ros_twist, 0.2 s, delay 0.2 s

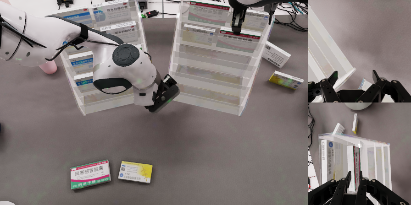R 559 -255 298, 11 -20 -97, -93 32 -17, 25. L 446 -9 54, 21 -28 -94, -53 77 -35, 89. Camera -23 2 799, 52 3 -86, 0 -100 -4

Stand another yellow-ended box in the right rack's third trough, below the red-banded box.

right_twist: {linear: {x: -0.080, y: -0.121, z: -0.014}, angular: {x: 0.07, y: 0.04, z: -0.04}}
right_gripper: {position: 0.025}
left_twist: {linear: {x: 0.000, y: 0.000, z: 0.000}, angular: {x: 0.00, y: 0.00, z: 0.00}}
left_gripper: {position: 0.088}
